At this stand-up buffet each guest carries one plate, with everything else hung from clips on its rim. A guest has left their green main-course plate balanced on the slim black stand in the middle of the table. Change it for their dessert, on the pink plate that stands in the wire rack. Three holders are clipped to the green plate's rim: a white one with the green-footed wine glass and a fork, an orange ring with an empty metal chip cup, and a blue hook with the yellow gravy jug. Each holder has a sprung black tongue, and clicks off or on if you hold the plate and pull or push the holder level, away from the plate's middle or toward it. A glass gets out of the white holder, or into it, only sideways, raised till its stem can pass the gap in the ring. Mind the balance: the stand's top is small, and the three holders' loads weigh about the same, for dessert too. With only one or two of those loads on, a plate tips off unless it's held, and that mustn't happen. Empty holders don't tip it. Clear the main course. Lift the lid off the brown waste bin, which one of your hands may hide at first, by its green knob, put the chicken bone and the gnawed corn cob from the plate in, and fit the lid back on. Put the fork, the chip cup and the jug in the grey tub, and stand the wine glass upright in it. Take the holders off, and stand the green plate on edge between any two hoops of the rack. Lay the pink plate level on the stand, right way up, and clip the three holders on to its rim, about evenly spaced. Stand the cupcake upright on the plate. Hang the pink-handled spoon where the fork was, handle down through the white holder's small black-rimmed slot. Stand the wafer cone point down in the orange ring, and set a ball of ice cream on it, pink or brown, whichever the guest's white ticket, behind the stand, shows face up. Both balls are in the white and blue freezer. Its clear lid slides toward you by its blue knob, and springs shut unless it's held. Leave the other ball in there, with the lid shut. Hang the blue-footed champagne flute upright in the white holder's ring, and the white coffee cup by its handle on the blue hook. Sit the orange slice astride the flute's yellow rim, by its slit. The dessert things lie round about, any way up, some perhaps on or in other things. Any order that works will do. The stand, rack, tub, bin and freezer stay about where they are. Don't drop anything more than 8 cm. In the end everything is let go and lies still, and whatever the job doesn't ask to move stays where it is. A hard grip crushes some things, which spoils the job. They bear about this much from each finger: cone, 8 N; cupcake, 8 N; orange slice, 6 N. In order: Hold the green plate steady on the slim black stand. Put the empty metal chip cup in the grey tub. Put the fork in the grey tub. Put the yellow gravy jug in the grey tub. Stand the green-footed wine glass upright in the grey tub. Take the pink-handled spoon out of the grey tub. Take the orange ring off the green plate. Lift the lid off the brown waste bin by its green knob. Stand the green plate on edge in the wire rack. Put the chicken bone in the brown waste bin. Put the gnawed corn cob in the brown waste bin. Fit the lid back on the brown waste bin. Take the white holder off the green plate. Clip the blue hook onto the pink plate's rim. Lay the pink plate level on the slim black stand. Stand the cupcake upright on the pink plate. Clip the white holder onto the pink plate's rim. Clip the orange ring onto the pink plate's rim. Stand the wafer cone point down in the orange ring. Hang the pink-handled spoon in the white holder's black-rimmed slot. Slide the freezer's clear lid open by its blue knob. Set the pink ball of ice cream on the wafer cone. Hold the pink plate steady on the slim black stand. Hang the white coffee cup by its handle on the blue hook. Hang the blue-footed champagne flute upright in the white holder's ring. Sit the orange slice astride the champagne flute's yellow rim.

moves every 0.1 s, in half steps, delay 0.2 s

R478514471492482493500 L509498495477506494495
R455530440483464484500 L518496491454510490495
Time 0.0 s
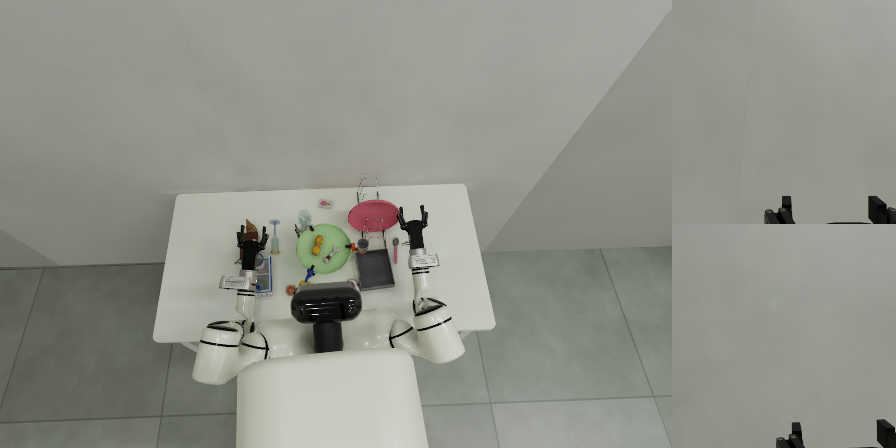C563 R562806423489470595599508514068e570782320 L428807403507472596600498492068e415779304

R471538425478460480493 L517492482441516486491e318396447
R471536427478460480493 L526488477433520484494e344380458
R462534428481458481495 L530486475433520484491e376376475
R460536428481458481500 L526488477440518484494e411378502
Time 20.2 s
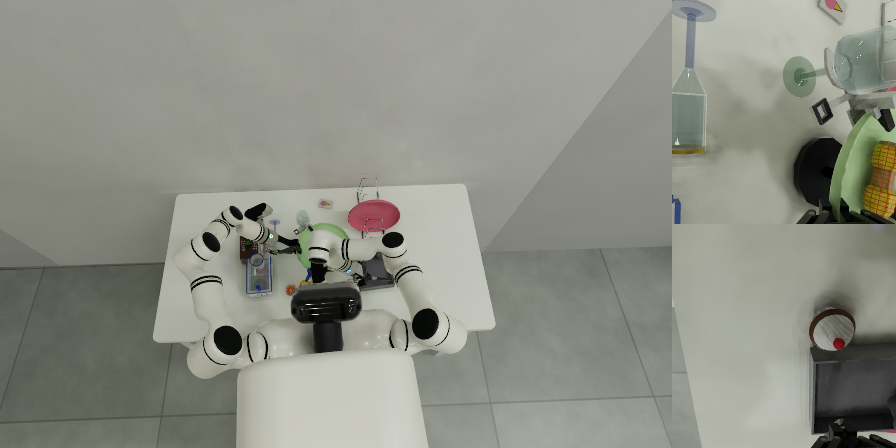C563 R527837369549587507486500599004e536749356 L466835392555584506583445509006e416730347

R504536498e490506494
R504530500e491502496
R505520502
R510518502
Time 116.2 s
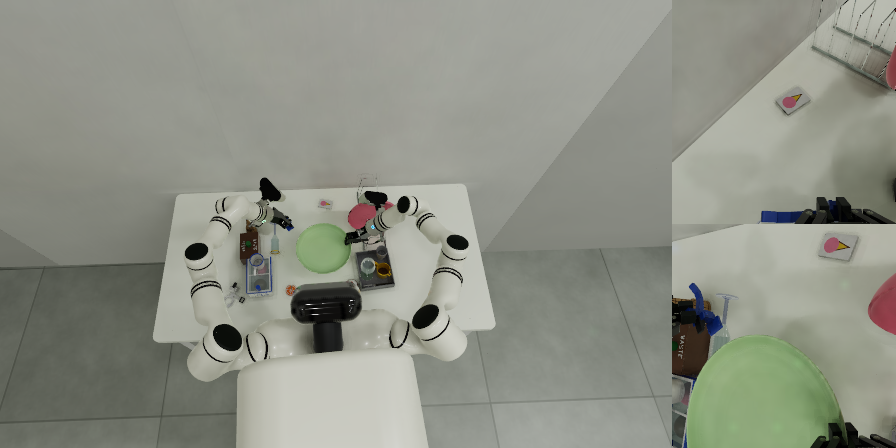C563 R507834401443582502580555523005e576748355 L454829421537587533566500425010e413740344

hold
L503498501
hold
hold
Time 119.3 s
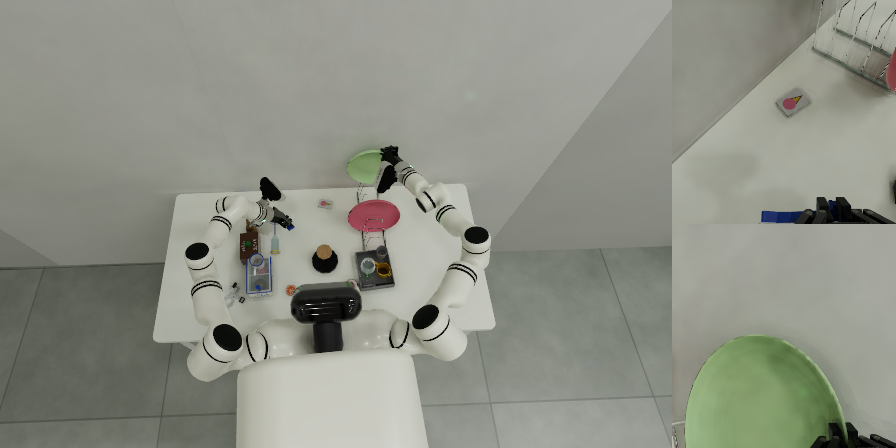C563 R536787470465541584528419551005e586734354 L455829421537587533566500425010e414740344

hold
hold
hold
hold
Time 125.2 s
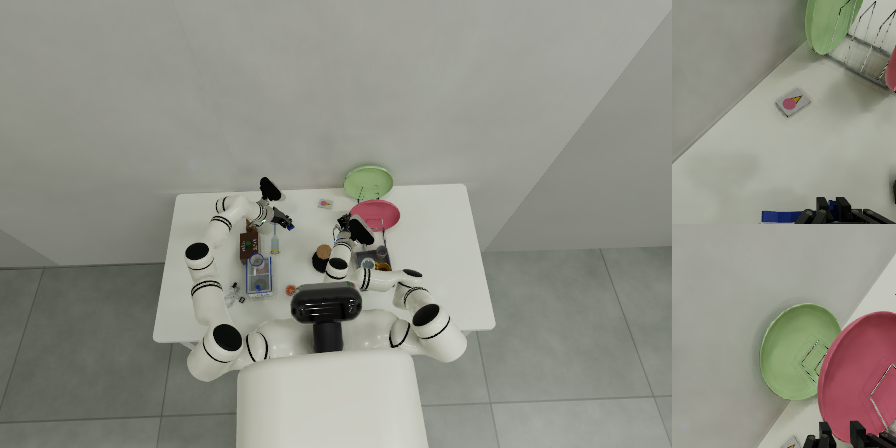C563 R509810412515558580563557448020e549773340 L455829421537587533566500425010e414740344

Re501494506
Re502494508
hold
hold
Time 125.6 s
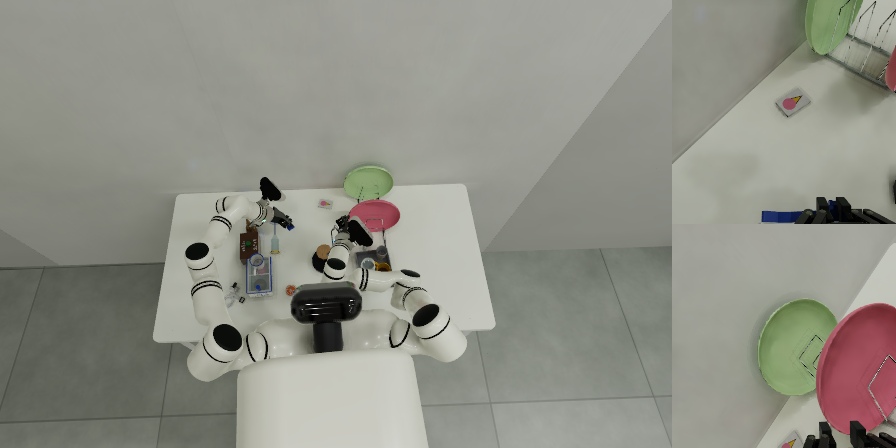C563 R509810412515558580563557447020e548773340 L455829421537587533566500425010e414740344

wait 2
R506508520504504495500
R513518538509510491500
R512518544511512490500
R506518542511510490500e467472522
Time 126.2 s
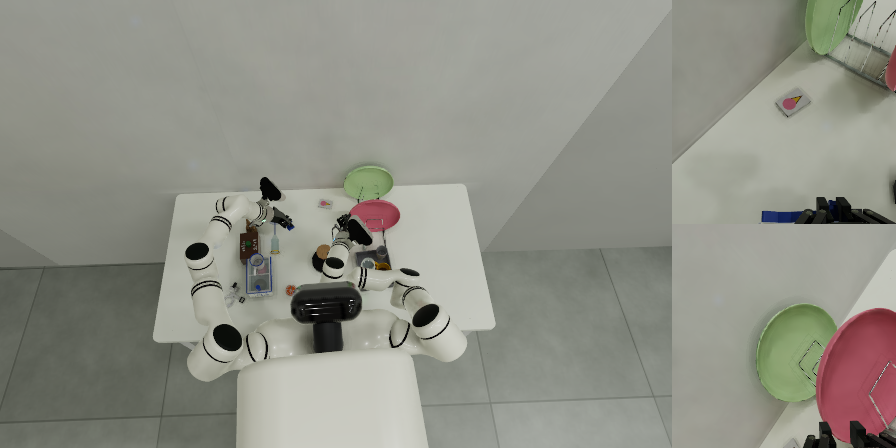C563 R512812416521554581563557446020e546772342 L455829421537587533566500425010e414740344

R505518543511510490500e461466525
R509514547510510488500
R500508525503504494500
R491502505
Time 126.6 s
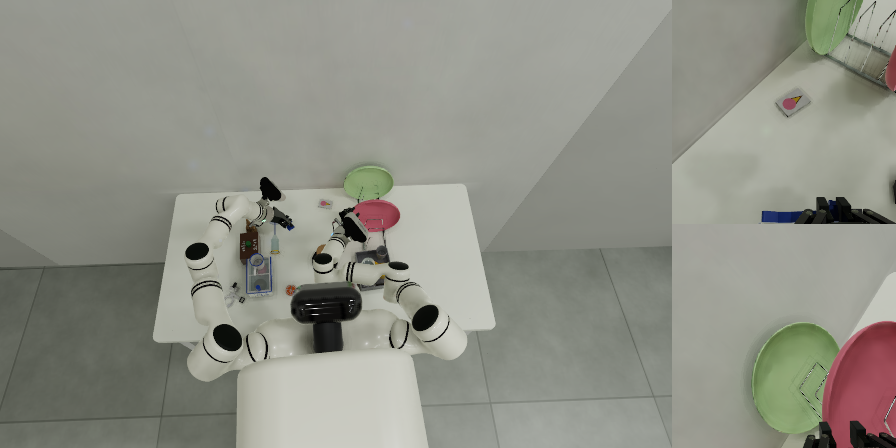C563 R515816426532546583562556445020e539768344 L455829421537587533566500425010e414740344

R499508512
R506516524
R511516528
R511514528e497482515
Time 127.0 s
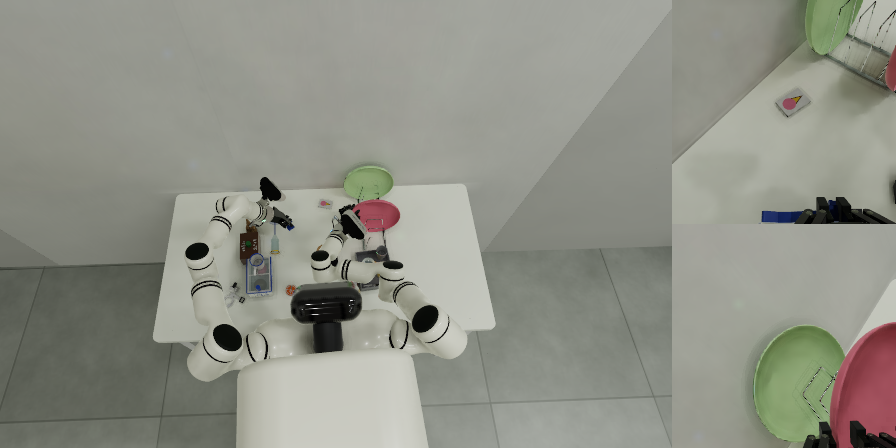C563 R515818429532546583563555445020e537766345 L455829421537587533566500425010e414740344

R509512525e495480516
R508506523
R502502512503500501493
R499500503501500502493
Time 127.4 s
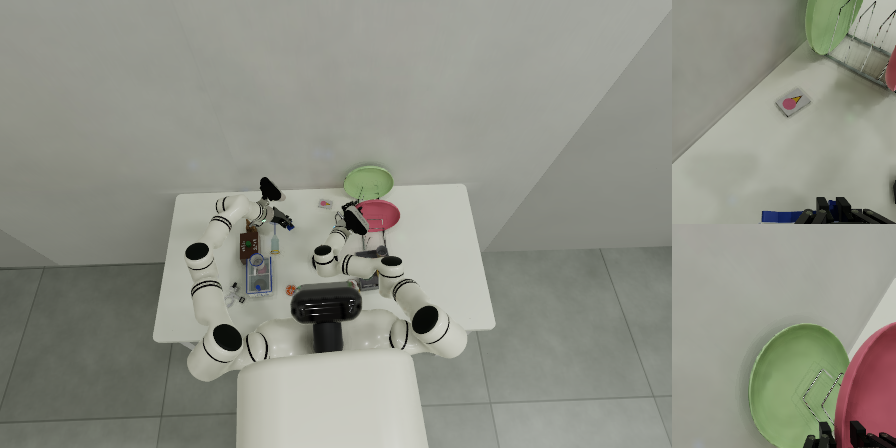C563 R517821434532546583563555445020e536764346 L455829421537587533566500425010e414740344

R496500500500500500495
hold
R497502499
R496502497
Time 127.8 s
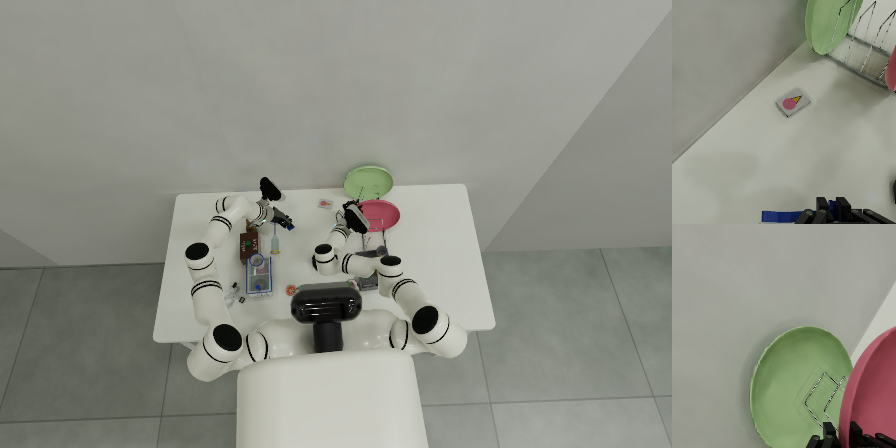C563 R517820434533545583563555445014e536764346 L455829421537587533566500425010e414740344

hold
hold
hold
hold
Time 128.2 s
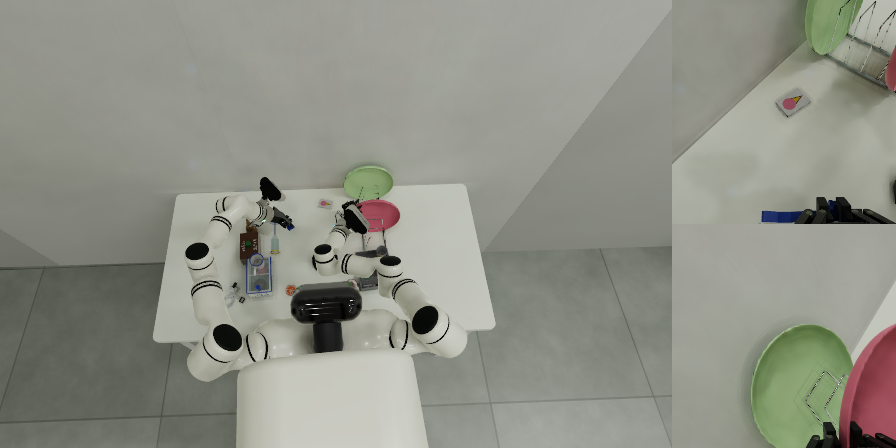C563 R517821434532546583562556445014e535764346 L455829421537587533566500425010e414740344

hold
R500500500500500500494
R500500500500500500494
hold
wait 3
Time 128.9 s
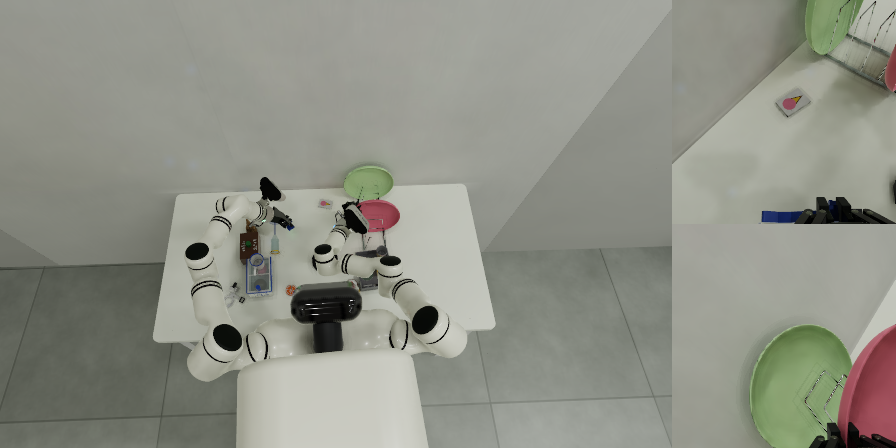C563 R517821434532546583562556445007e535764346 L455829421537587533566500425010e414740344

R500500500500500500493
R500500500500500500493
R498500501500500500494
hold
hold
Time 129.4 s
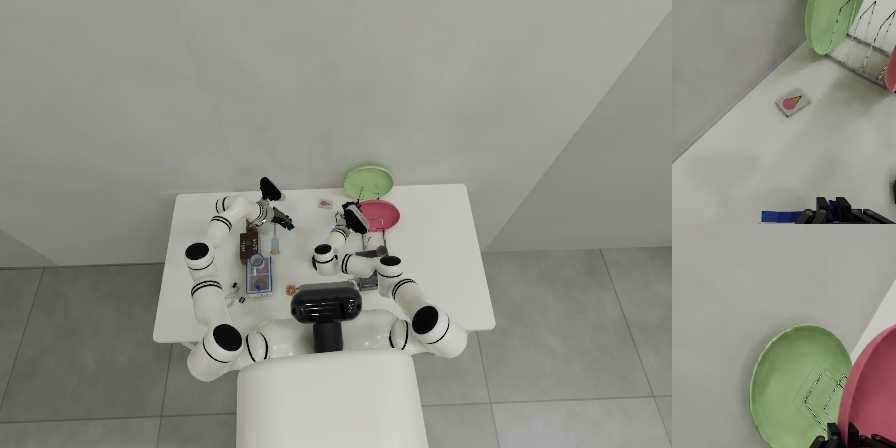C563 R517821434533546583562556445007e535764346 L455829421537587533566500425010e414740344

hold
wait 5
R501474502
R500446504
R508430511
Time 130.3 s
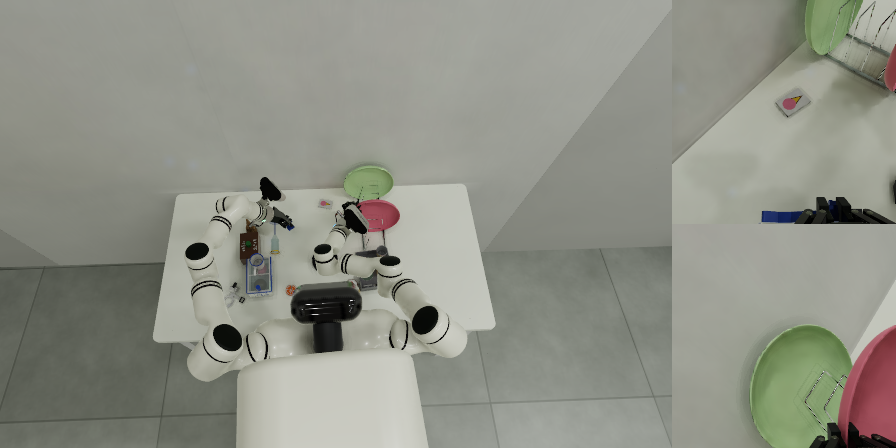C563 R516820434532547583562555445007e536763347 L455829421537587533566500425010e414740344

R509428513
R508428511
R507428510e514458531
R507428510e511454530
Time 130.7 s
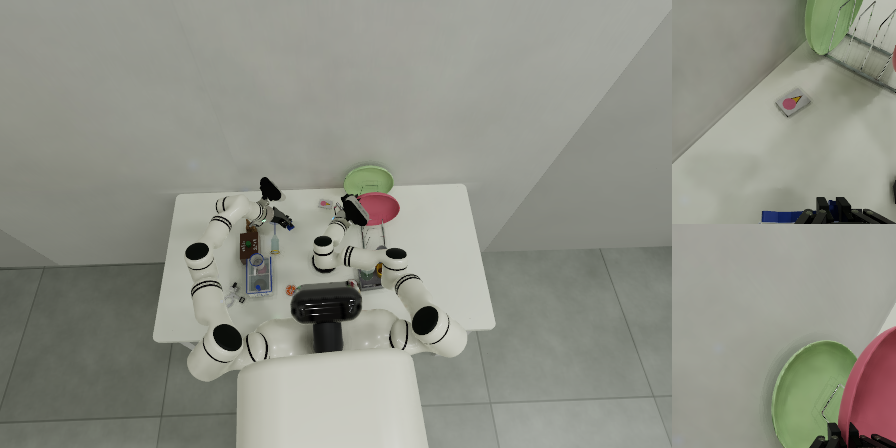C563 R516806435532547583562555445007e539758351 L455829421537587533566500425010e414740344

R507426512
R507440510503498496494
R505454504
R506474499501496493494
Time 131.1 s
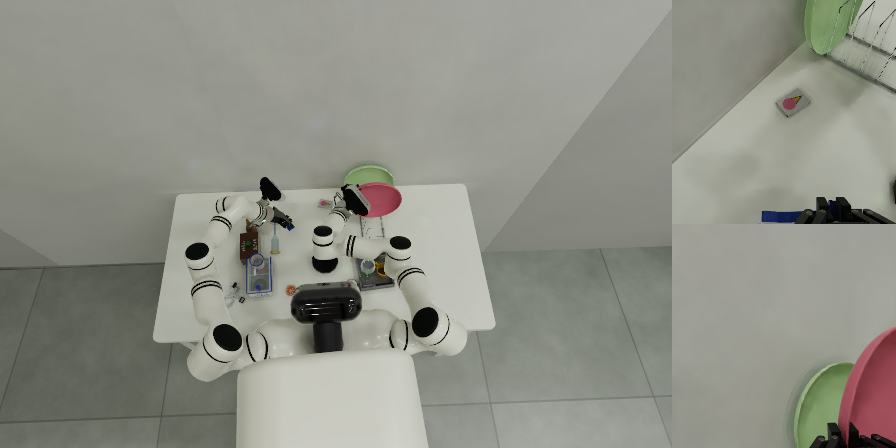C563 R516793437531546583564555446007e541752356 L455829421537587533566500425010e414740344

R503486496502492490494
R502502483501480481494
R502512474501472472494
R504520469500466466494
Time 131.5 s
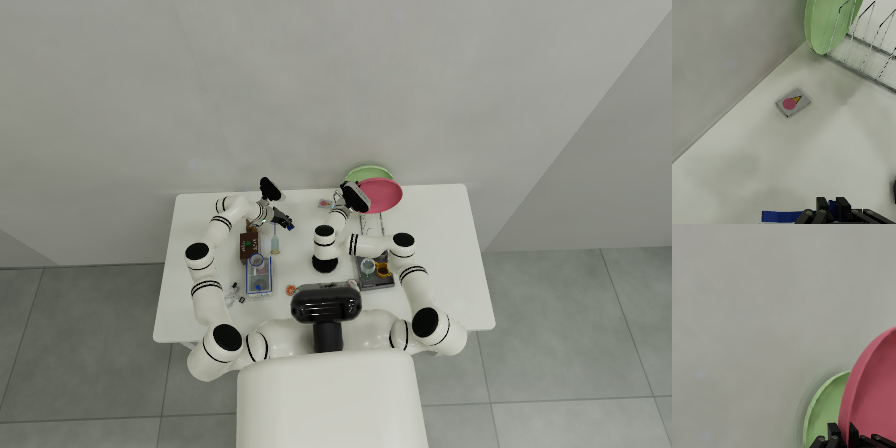C563 R514791435527543586572550452007e545751357 L455829421537587533566500425010e414740344

R501520468503460462494
R502520465503458462494
R502520465502458461494
R500520466502458461494
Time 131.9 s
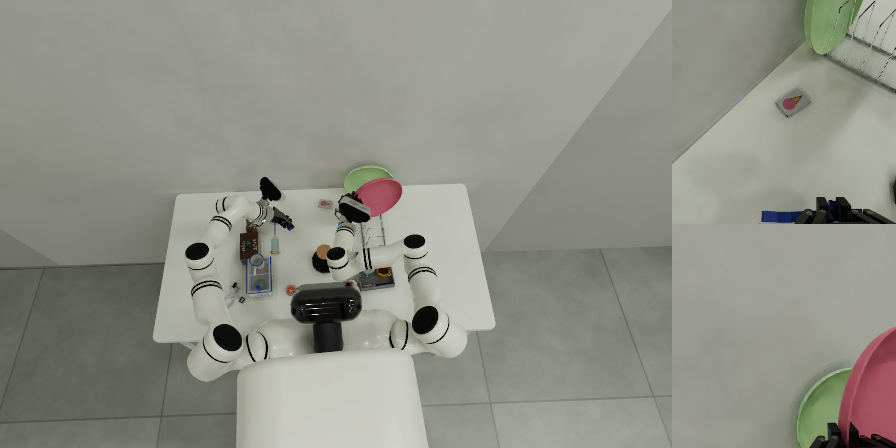C563 R512796427511538592593528478007e554752357 L455829421537587533566500425010e414740344

R500520466503458462494
R498518467503458462494
R498518467503458462494
R496518466503458462494
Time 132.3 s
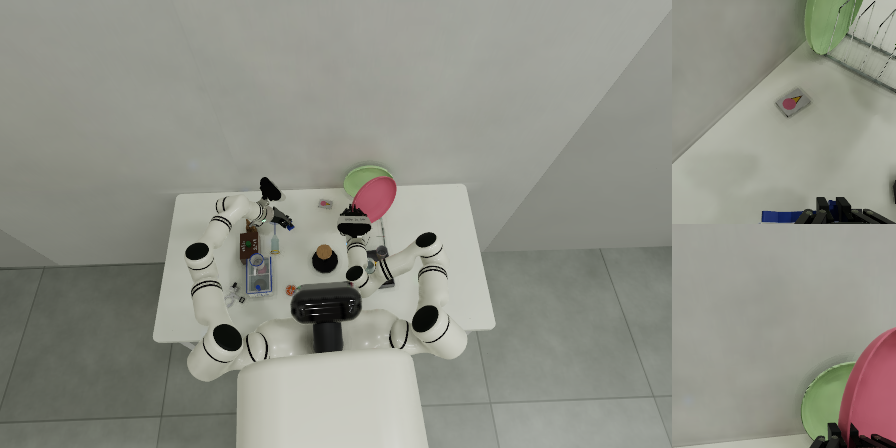C563 R511802418491538592599499510006e563749358 L455829421537587533566500425010e414740344

R497520465502458461494
R496518466504456461494
R494516467504456461494
R494516467503458462494
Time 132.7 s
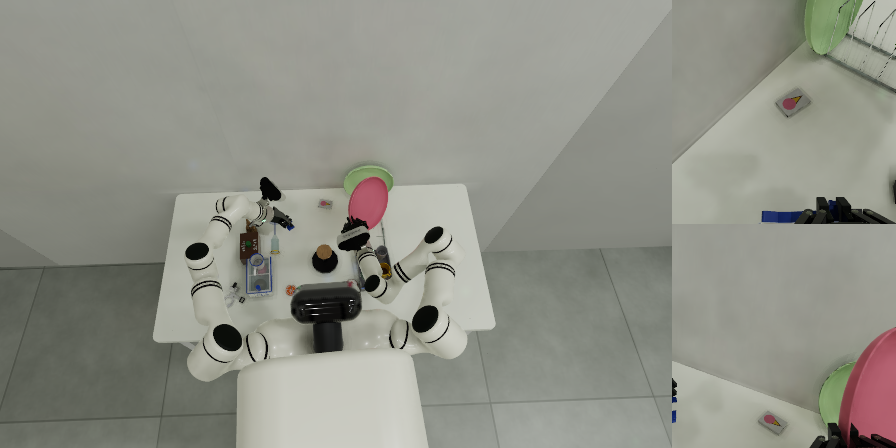C563 R509808410473543586587472541006e568741359 L455829421537587533566500425010e414740344

R491516466503458462494
R493518465503456462494
R491518466503456462494
R494518467503456462494
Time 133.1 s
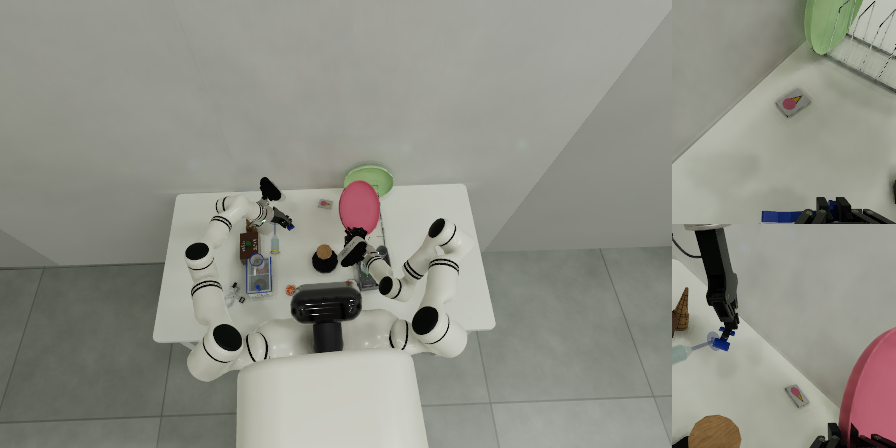C563 R507813401460552575558451565006e569732361 L455829421537587533566500425010e414740344

R490518464503456462494
R490518464503456462494
R490520464502456461494
R492522464502456461494
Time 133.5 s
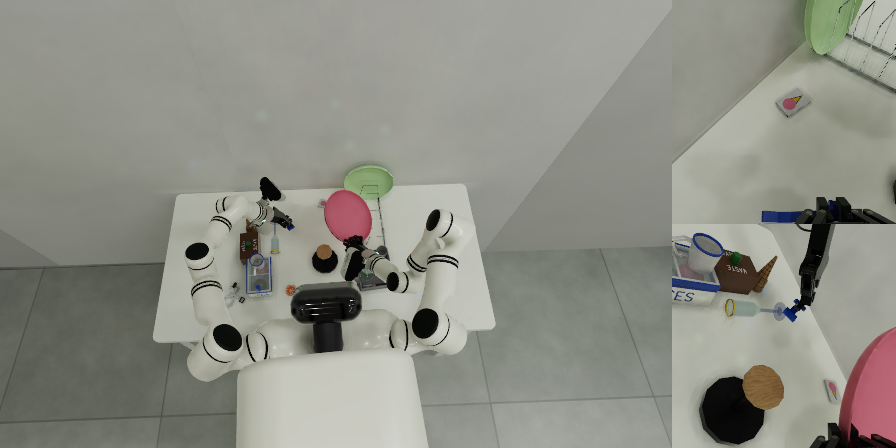C563 R505819393454564561517439577006e564721362 L455829421537587533566500425010e414740344

R491520462501456463494
R490522460501456463494
R490522464502456461494
R489524463502456461494
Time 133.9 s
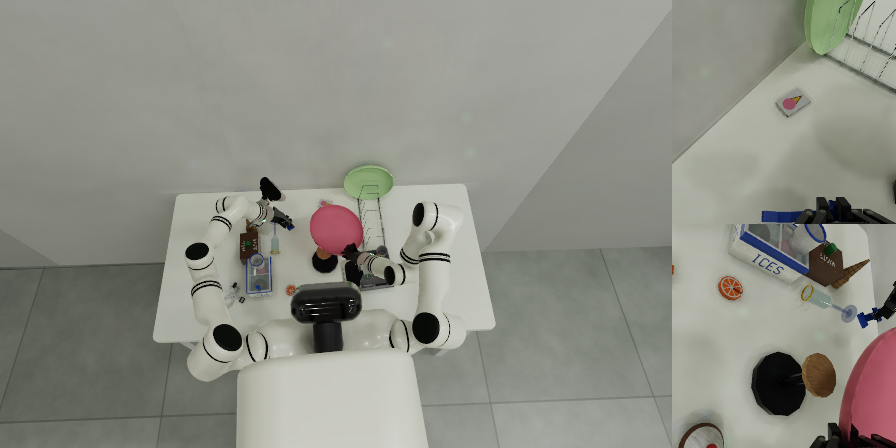C563 R504824384457577546474440576006e552711361 L455829421537587533566500425010e414740344

R489524463503454462494
R492514477502472478494
R495502496502492495494
R501498506
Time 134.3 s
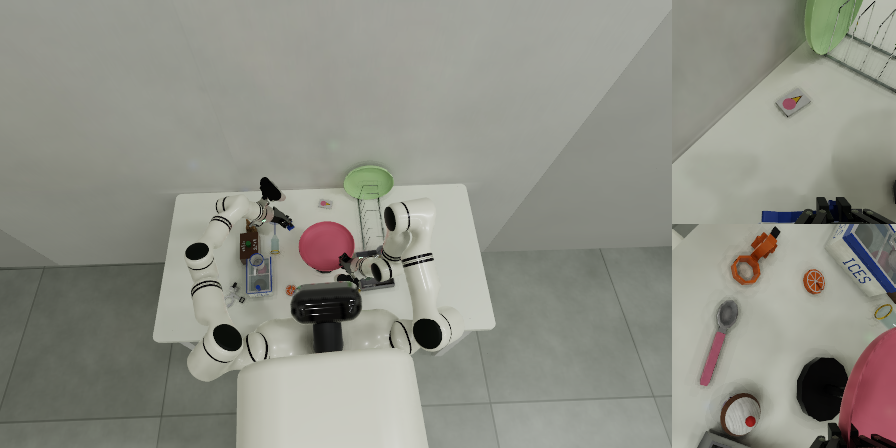C563 R502829377465587536441450563006e538705358 L455829421537587533566500425010e414740344

R503498505
R501498506
R501498506
R500498504
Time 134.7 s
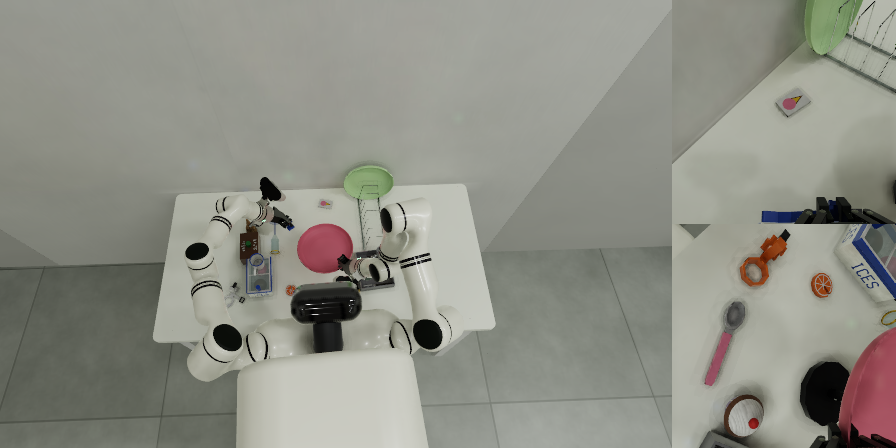C563 R502829377465587536441450563006e536705358 L455829421537587533566500425010e414740344

hold
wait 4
R495502498504500503494
R489504497509502504494
R495516487
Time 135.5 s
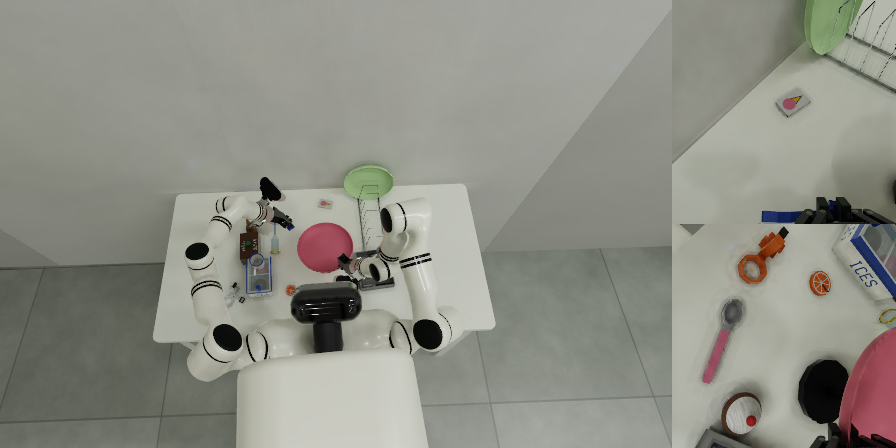C563 R501828379464585538442448562006e536706358 L455829421537587533566500425010e414740344

R500522487
R501520493
R501516497
R500512496
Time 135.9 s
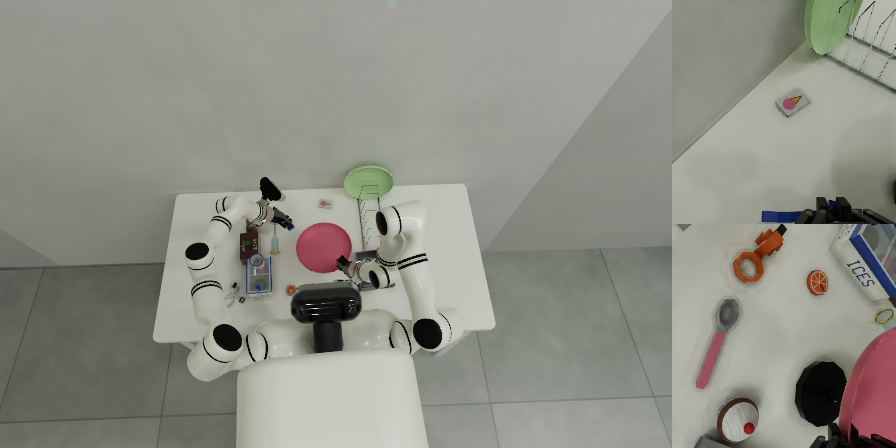C563 R501831377464584541442446561006e534710359 L455829421537587533566500425010e414740344

R500512496
R501516497
R503514496
R502506495
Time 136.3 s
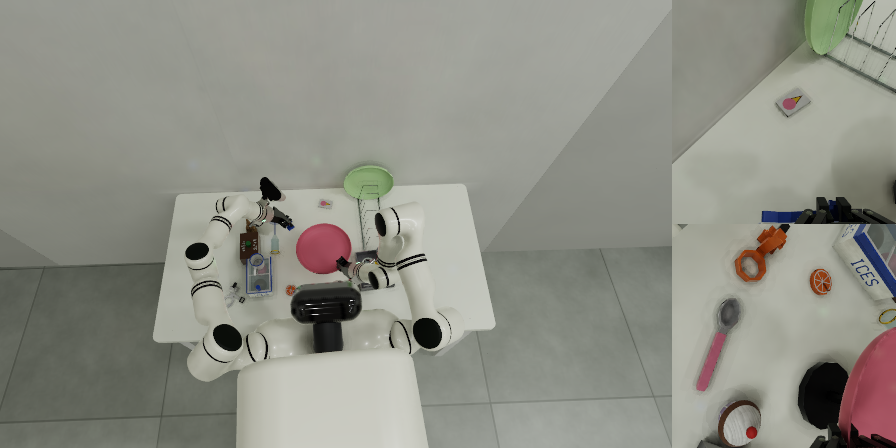C563 R500833377464584540442446561006e533712359 L455829421537587533566500425010e414740344

R502504495
R502504495
R502504495
R502504495
R502504495
R502504495
R502504495
R503502496
hold
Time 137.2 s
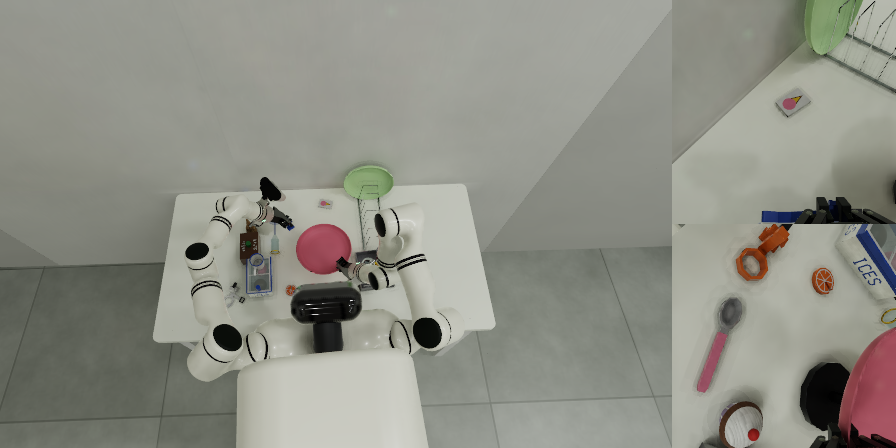C563 R500834377464584540442446561006e533713359 L455829421537587533566500425010e414739345

hold
L543488495
L586478491502500504491
L566480497504506503491
L515492503504506503491
L492500502
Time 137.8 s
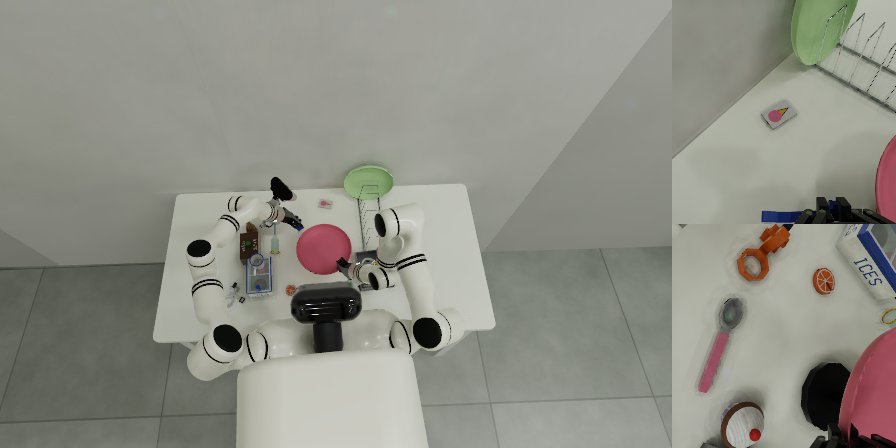C563 R501834377464584540442446561006e533713359 L466826420537587533565501424010e415738346

hold
hold
hold
hold
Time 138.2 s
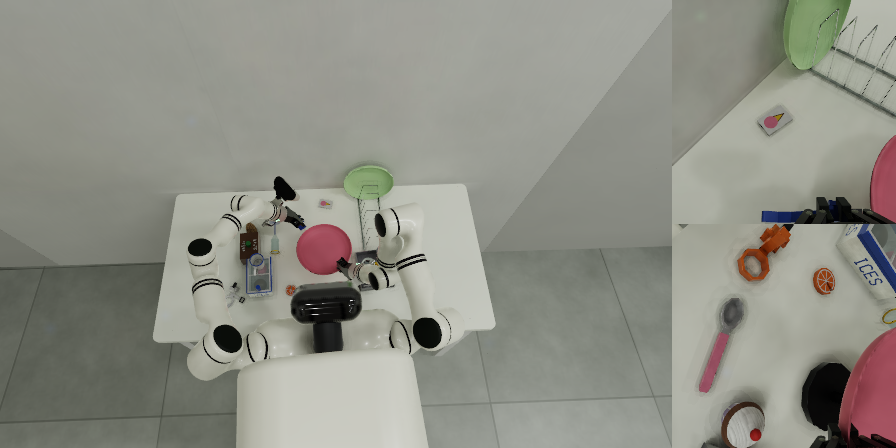C563 R501834377464584540442446561006e533713359 L466826420536587533565501424010e415737346

L504504495499498503491
L513508491497496504491
L519504485
L520500483
L517498482
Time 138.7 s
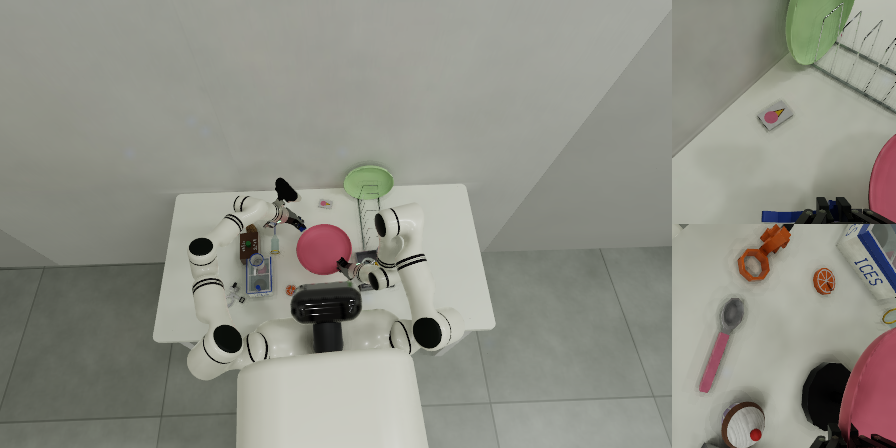C563 R501834377464584540442446561006e533713359 L467827418534588533567501426010e415736346

L516498483
L513500486
L512500485
L514500484
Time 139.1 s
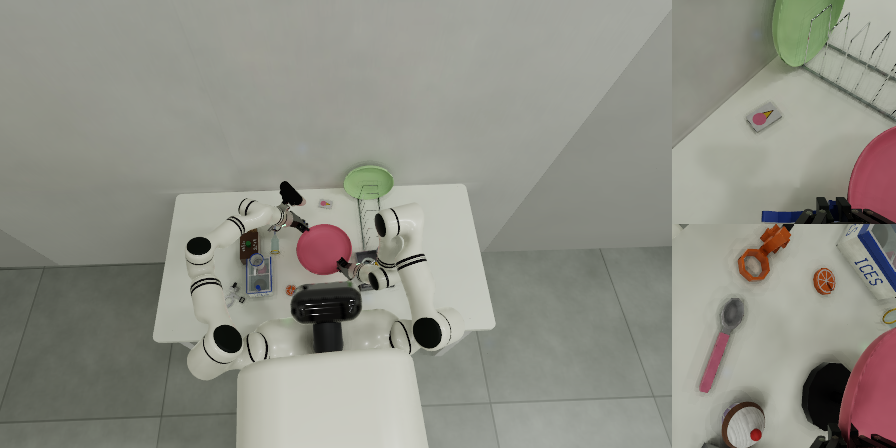C563 R501834377464584540442446561006e533713359 L470827416534588533567502426010e414735346

L514502484
L510502488
L508502489
L506500494
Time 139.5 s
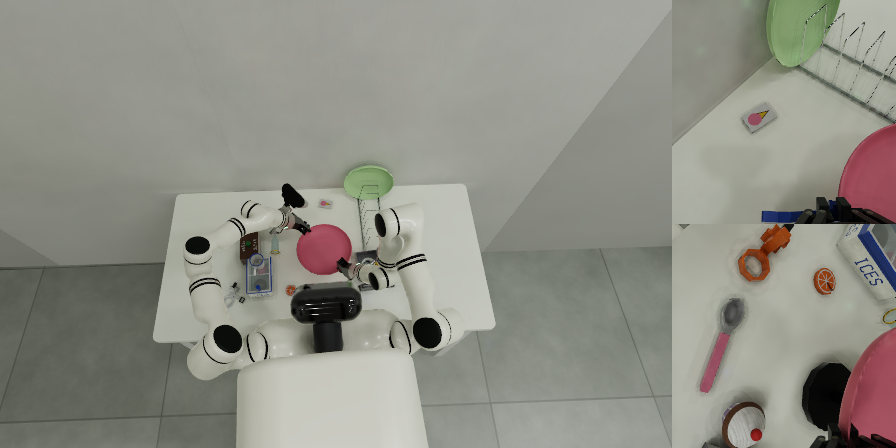C563 R501834377464584540442446561006e534713359 L471827414534588533567502426010e413734346

L506500494
L506500494
L506500494
L506500494
L507500496
L505500497
L505500497
L505500497
L505500497
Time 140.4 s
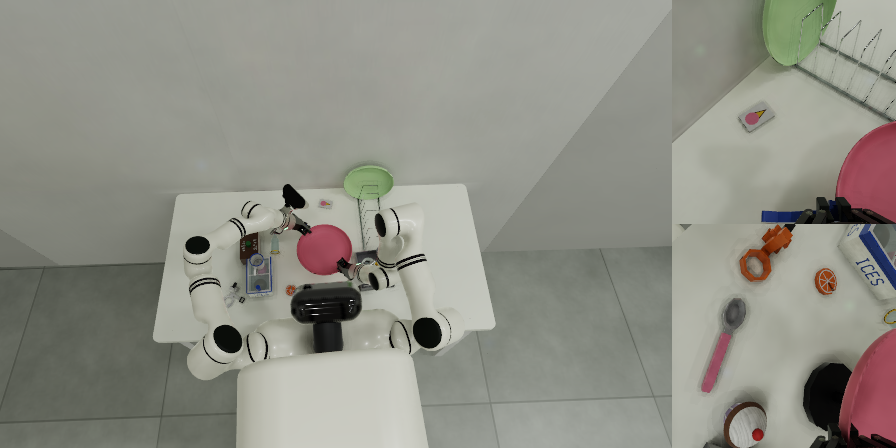C563 R501834377464584540442446561006e534713359 L472827413534588533567502426010e413734346

L504500498500500500514
L504500498500500500511
L502500499500500500508
L495500503
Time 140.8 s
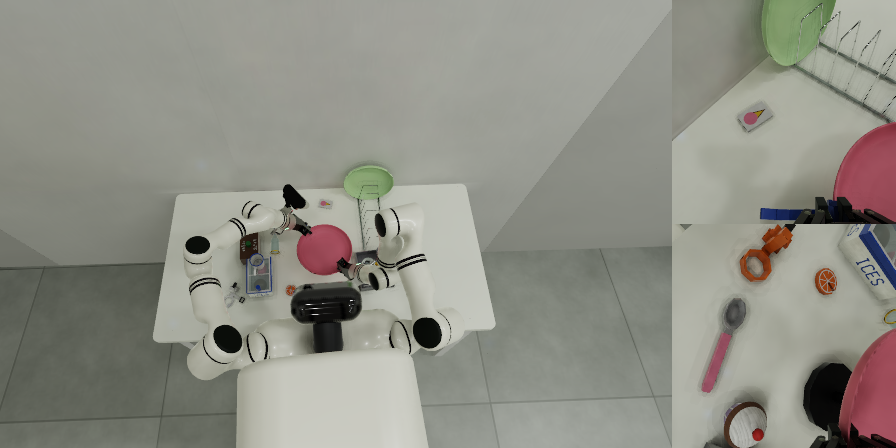C563 R501834377464584540442446561006e534713359 L473827413534588533567502425020e414734346

L495500503
L495500503
L488480495
L482460487
L479454486
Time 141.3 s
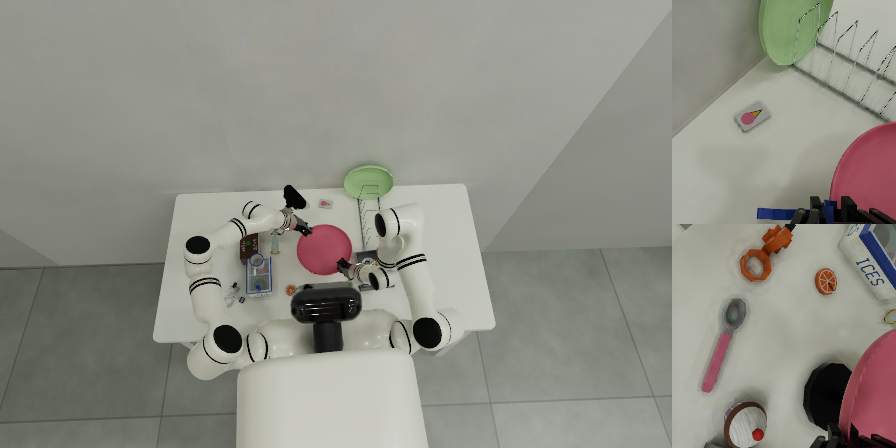C563 R501834377464584540442446561006e534713359 L473825412535588533567501426020e412732345

L483458484504500500500
L494468485507500496500
L498478483509500495500
L517474464519500490505
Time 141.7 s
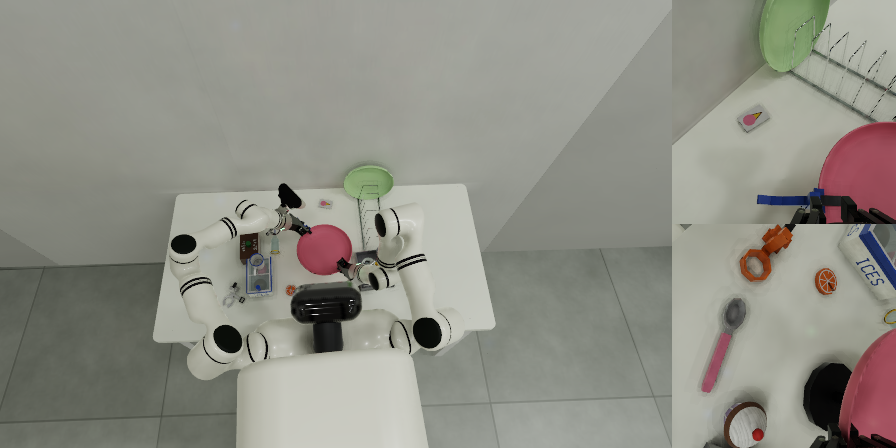C563 R501834377464584540442446561006e534713359 L470817408536587535567502426020e405726343

L536466445529502482505
L545474422533508480510e431562439
L525488448521506489508e451568451
L528490442521502484505
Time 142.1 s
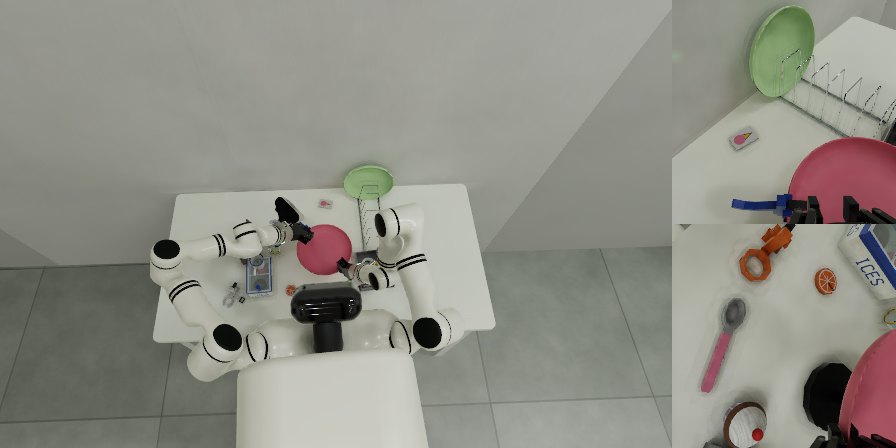C563 R501834377464584540442446561006e533713359 L477811397545575548568506427027e397729335

L536502418520502478507
L540526393514504475506
L530540398507504476508
L531544396503506476506
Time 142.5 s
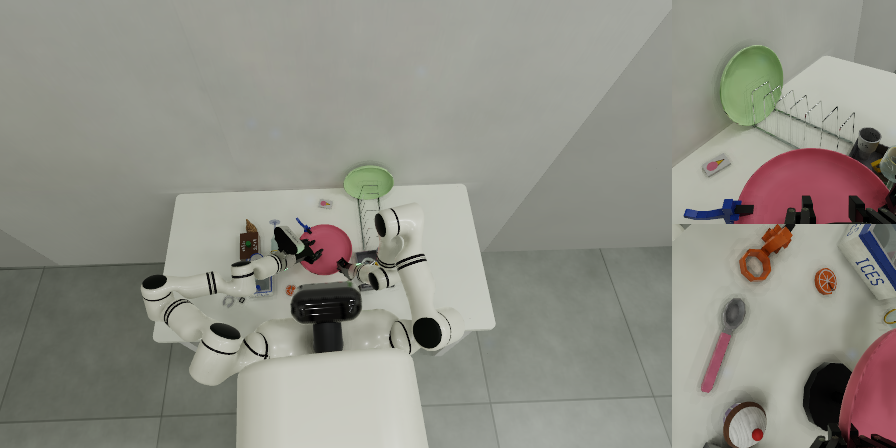C563 R501834377464584540442446561006e533713359 L484812382556561556567507426037e389749317

L531556404502504478510
L533566412501504481507
L535578438501506488511e540550427
L538586464501508493508e550548462
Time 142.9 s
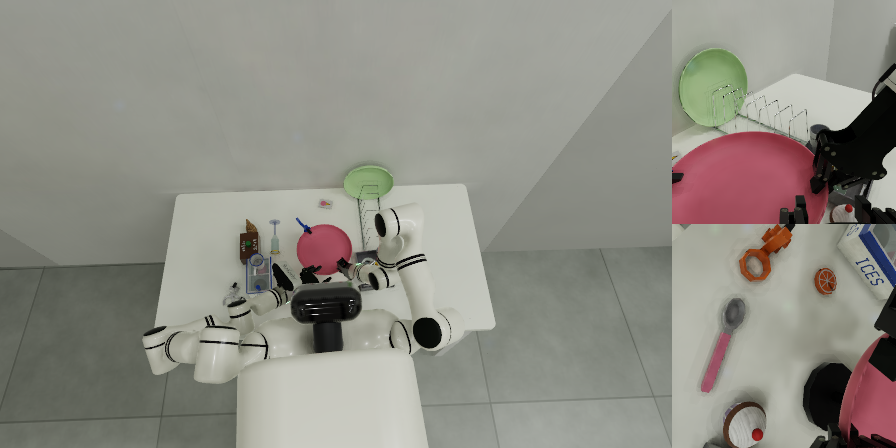C563 R501834377464584540442446561006e533713359 L490824362567551555563500423048e391766294

L540594495502508499512
L541598517498504501509
L527552517501504502505
L513508507
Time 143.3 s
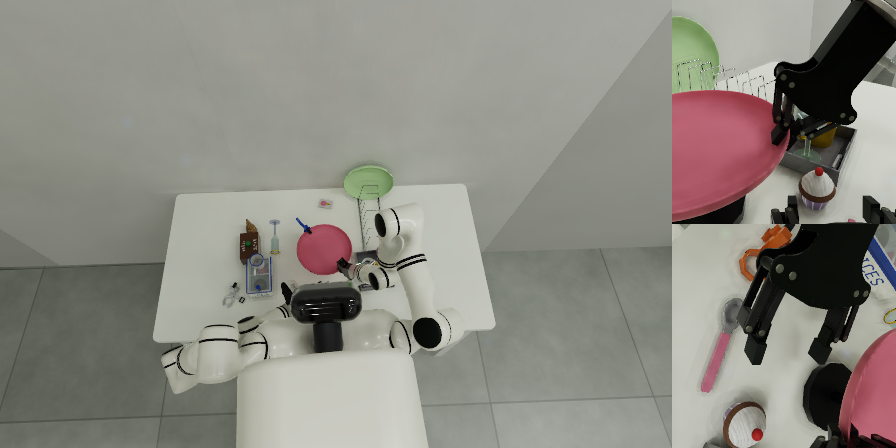C563 R501834377464584540442446561006e533713359 L497844359570550551559500420062e400774287

L504496503
hold
hold
hold
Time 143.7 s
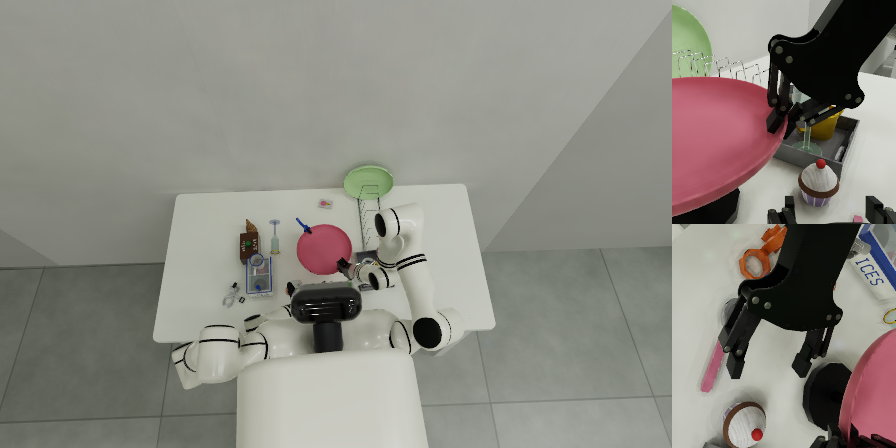C563 R501834377464584540442446561006e533713359 L499845360570550551559500419063e405777290

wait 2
L516510509
L533522519
L543522520
L543520522
L538518521
L533516519
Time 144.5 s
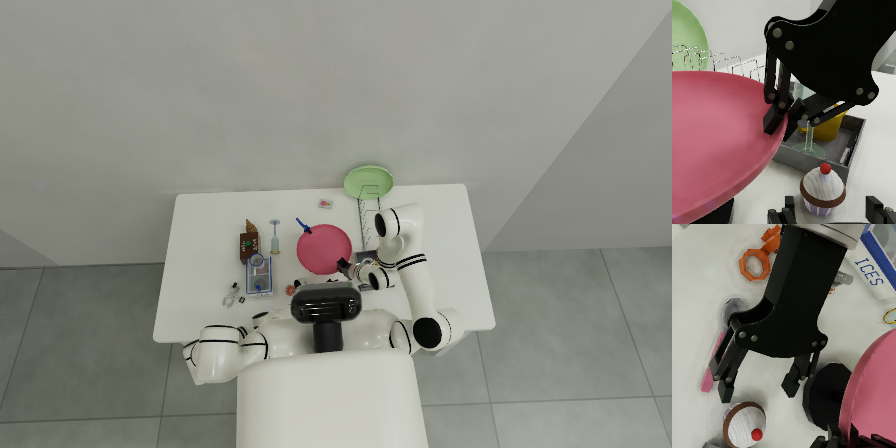C563 R501834377464584540442446561006e533713359 L506851364570550551559500419063e411780293

L527514517
L525514516
L524512515
L520510512
